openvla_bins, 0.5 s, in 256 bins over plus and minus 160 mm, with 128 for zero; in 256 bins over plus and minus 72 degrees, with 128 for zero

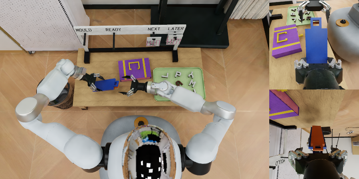R -95 -31 1247, -95 -9 30, -18 94 -29, 101. L -215 -28 1314, 63 34 70, -19 94 -29, 78. Camera 1584, -1 -29 -96

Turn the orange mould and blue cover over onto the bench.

127 128 128 128 128 128 254 128 128 128 128 128 128 164
